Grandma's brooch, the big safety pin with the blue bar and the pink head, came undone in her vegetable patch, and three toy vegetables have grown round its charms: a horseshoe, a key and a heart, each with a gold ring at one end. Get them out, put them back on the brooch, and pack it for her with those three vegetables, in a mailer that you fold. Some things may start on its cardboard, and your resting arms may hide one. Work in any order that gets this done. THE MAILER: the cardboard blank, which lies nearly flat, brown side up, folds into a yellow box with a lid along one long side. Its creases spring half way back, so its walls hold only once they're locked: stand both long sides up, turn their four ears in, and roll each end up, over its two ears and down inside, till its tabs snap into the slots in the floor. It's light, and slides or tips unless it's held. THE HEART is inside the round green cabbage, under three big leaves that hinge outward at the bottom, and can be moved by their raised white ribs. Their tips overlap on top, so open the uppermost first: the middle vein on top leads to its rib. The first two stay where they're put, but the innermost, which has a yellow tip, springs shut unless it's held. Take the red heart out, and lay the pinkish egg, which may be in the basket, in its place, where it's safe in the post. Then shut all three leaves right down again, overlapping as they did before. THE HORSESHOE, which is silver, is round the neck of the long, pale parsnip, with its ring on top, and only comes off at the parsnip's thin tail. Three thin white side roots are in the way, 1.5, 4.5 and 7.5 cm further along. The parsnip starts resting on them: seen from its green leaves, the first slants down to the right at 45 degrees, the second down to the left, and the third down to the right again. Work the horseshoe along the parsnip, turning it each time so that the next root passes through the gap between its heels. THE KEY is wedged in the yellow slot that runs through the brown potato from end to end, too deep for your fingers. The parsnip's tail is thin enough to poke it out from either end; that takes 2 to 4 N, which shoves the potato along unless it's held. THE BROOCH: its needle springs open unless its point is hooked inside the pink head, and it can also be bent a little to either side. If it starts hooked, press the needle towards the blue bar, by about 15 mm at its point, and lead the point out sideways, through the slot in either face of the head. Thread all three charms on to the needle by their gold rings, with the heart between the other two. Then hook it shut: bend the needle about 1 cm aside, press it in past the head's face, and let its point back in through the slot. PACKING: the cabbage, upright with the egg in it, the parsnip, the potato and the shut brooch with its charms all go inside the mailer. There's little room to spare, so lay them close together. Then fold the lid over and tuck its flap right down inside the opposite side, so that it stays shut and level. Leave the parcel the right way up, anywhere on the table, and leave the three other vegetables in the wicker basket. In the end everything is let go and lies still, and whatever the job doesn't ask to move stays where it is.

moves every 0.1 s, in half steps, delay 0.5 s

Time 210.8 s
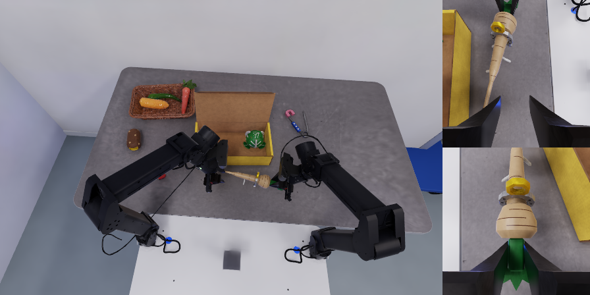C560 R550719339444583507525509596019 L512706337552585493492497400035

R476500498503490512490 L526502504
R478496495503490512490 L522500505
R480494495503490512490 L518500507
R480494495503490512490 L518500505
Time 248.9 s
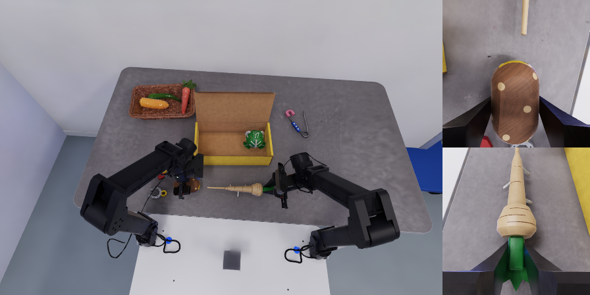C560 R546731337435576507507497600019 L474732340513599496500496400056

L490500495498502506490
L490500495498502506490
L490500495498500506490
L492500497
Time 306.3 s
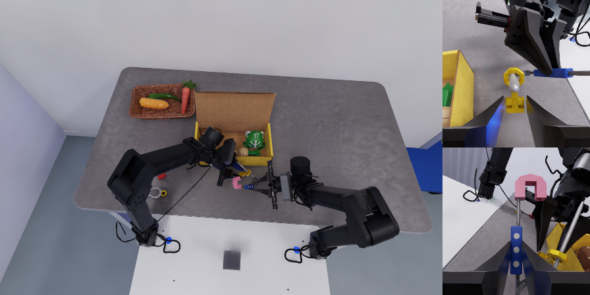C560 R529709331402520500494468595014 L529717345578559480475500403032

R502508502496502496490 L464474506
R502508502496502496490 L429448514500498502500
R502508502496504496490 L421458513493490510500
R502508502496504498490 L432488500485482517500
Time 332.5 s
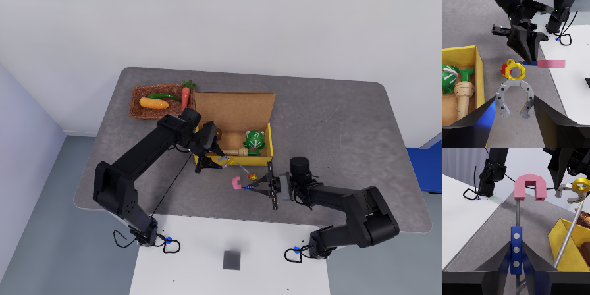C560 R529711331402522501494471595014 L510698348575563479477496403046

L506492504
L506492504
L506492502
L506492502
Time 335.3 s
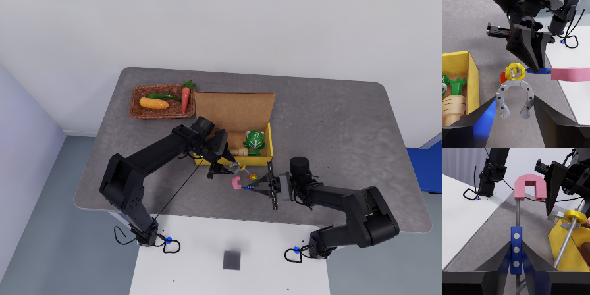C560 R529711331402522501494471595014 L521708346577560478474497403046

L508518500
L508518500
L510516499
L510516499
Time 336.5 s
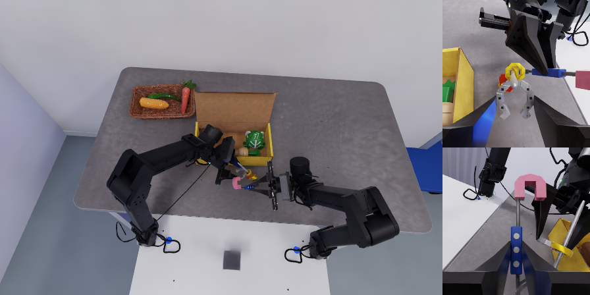C560 R529711331402522501494471595014 L527716345577560478475497403046

hold
hold
hold
L500502502500498502516
L500502502500498502516
L500502500500500500511
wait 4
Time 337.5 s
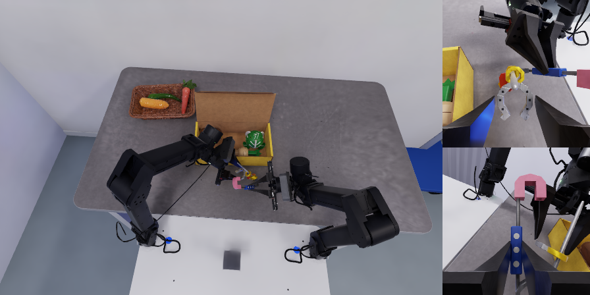C560 R529711331402522501494471595014 L527716345577561479475497403055

L476484505
L453464511
L441450514
L464466504
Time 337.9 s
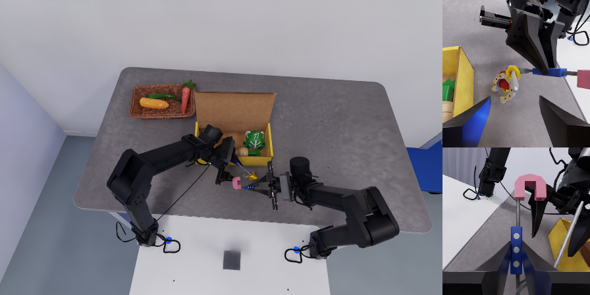C560 R529711331402522501494471595014 L527716345577561479476497403060

L478484495491496511494
L482488493481488521494
R498502498488502493490 L478488495476480530490
R496502494475502484490 L476492494474478532493
R493504490468502476490 L474492494474478534490
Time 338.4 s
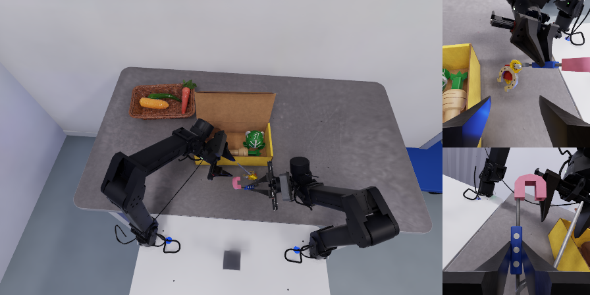C560 R529711331402522501494471595014 L519711348577561480477496403060

R493510486466502472490 L472492496476478534493
R493512484470502468490 L470492494478478535488
R493510484474502466490 L469492492478478535491
R493508484482498463490 L469490492480478537488
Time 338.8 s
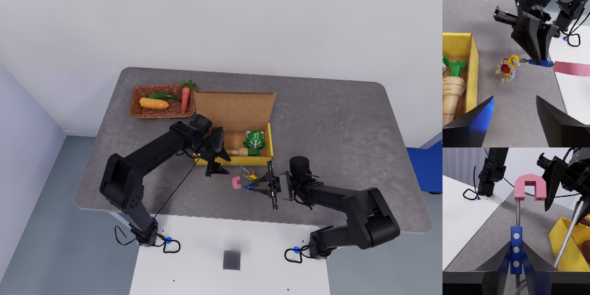C560 R529710332403524500494475597014 L516708348571567478485484402051

R493510482486496461490 L468490494482476537492
R493512482491492458490 L466490494484476539491
R495516480495490458490 L465490492484476539495
R499512486498492474490 L465488492486476539500
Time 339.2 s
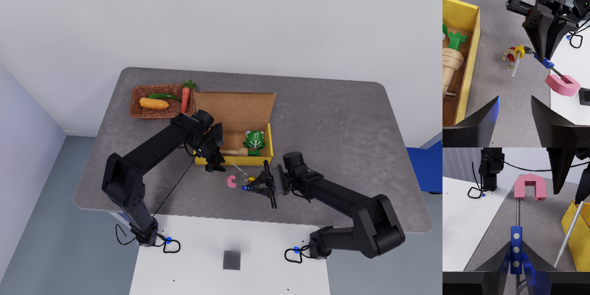C560 R527711331409541496493494600014 L511706347559577477504469405037

R501508492497496488490 L463486492488476539500
R502504496 L474492494478444537500
L486498495468412534500
L494500498464390532500
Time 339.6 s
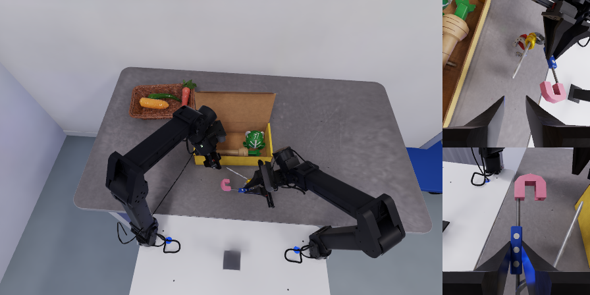C560 R524712328422562490490503599014 L506704347544587476525463411025

L496498500466384532500
L496498500466384532500
L496498500466384532500
L494498500466382532500
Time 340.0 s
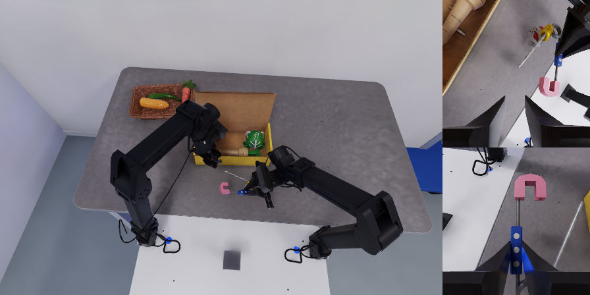C560 R524714327427568488488504599014 L501703347530592475555462426024

L494498502464382532500
L494500502464382532500
L494500500464384532500
L514500499474414526500
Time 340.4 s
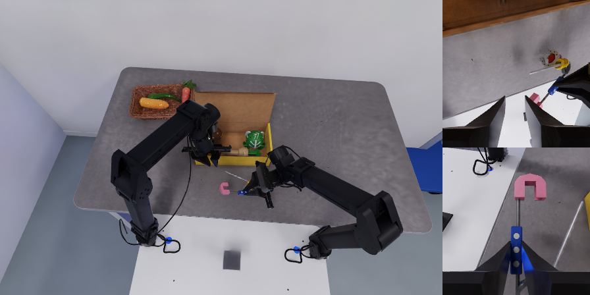C560 R524714327428568488487504599014 L501703347530592476594467489024

L534502500483442519500
L544502501489460513500
L544502503491464513500
L542502503491466513500
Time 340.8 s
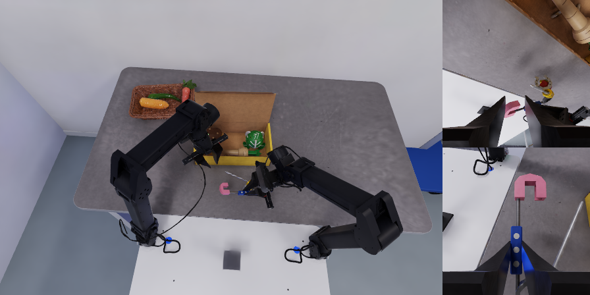C560 R524714327428568488487505599014 L501703348530593477579489560024

L536504502491470511500
L522504501495476510500
L514510499497484508500
L510514497498488506500
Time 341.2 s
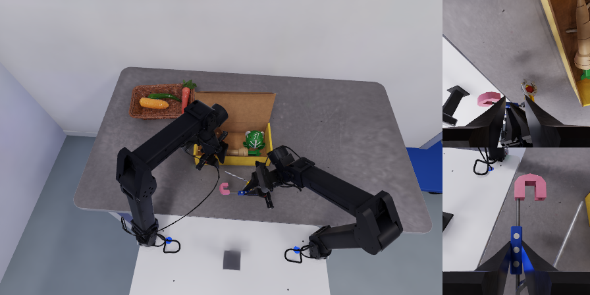C560 R524714327428568488487505599014 L508704348530593477553504585024

L508516500498490506500
L506514498498492506500
L504514498498494506500
L502516498498494506500
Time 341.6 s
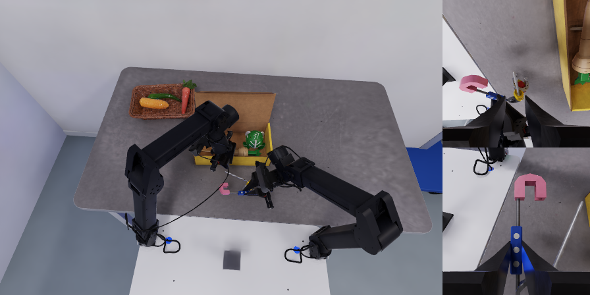C560 R524714327428568488487505599014 L515705348530593477538511592024

L504516498499494508500
L502512498498496506500
L496506498500498506500
L492502500
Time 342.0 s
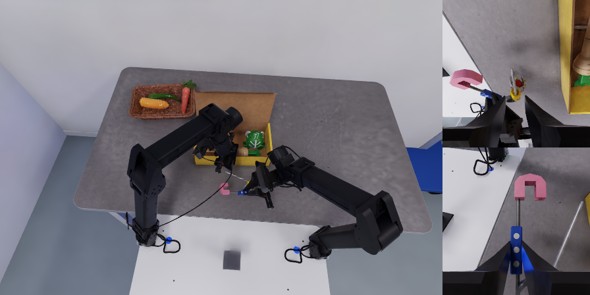C560 R524713327428568487487505599014 L517707348530593477533512594024

L492504500
L492502499
L492502499
L492502499
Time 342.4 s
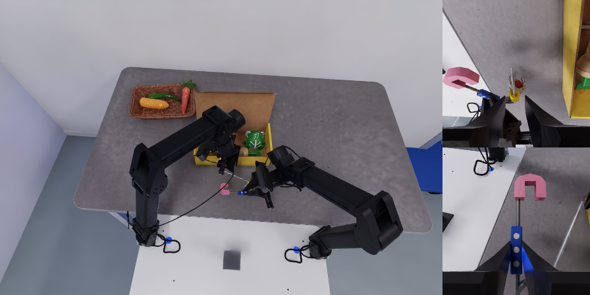C560 R524713327428568487487505599014 L519709348530593477530514594024

L492502499
L492502499
L494502498
L496502500
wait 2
L500516494
L503534490498498502500
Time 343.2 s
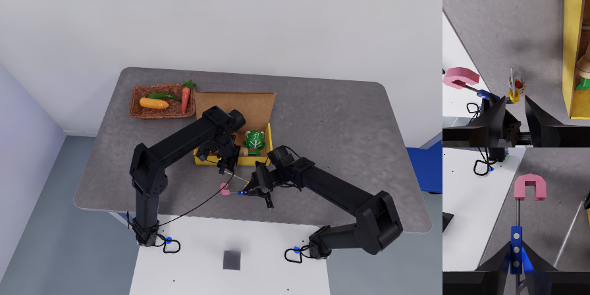C560 R524713327428568487487505599014 L519709347529593477530514594024

L507542490
L512540493500498500500
L510528495
L506518498
L504510500502500500476
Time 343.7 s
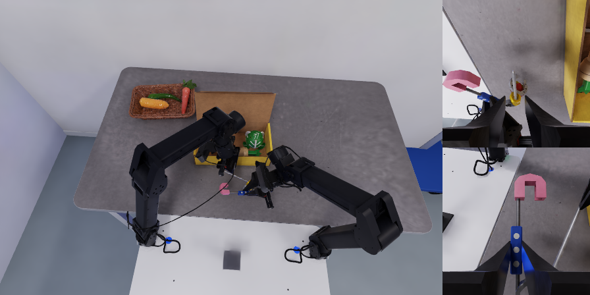C560 R524713327428568487487505599014 L518711346528593476529515594024

L502504502502500502476
L502502502500500500489
hold
hold
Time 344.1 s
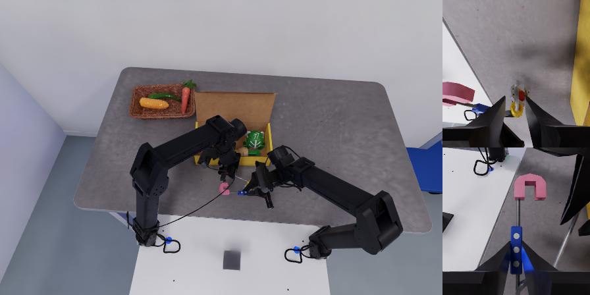C560 R524713327428568487487505599014 L519717344527593476529516594024

hold
L500492494507492510496
L499484488511484519496
L497478482513476523496
